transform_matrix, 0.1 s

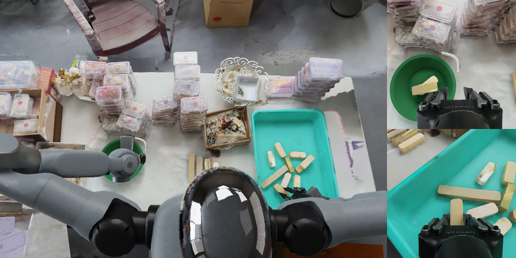R 167 -369 47, 38 37 -85, 69 -73 -1, 26. L 291 268 171, 34 0 -94, 0 -100 0, 35. Camera -19 49 1329, 35 -1 -94, 0 -100 1
right matrix: 0.619 0.687 0.381 0.167 0.577 -0.727 0.373 -0.369 0.533 -0.011 -0.846 0.047; gripper: 0.026
left matrix: 0.942 -0.003 0.337 0.291 -0.005 -1.000 0.004 0.268 0.337 -0.005 -0.942 0.171; gripper: 0.035

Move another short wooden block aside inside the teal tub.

right matrix: 0.622 0.684 0.381 0.163 0.574 -0.730 0.371 -0.370 0.532 -0.012 -0.847 0.030; gripper: 0.020
left matrix: 0.942 -0.004 0.337 0.292 -0.005 -1.000 0.004 0.268 0.337 -0.005 -0.942 0.171; gripper: 0.034
